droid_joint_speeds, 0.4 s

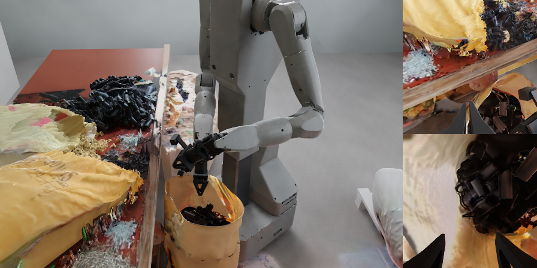R joints -4 -3 47 76 -93 -2 -51, 405 163 5, 30 30 -91, -59 -69 -42, 50. L joints 3 32 -11 -99 -4 31 59, 554 193 254, 36 -65 -67, -87 -49 0, 4. Torso joints -179. Base. Camera 1213 1140 1189, -53 -63 -56, -77 64 0

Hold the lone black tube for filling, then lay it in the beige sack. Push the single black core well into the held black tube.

[0.04, -0.06, -0.02, 0.35, -0.01, 0.00, -0.25, 0.44, 0.00, 0.00, 0.00, 0.00, 0.00, 0.00, 0.00, 0.96, 0.000, 0.000, 0.000, 0.000]
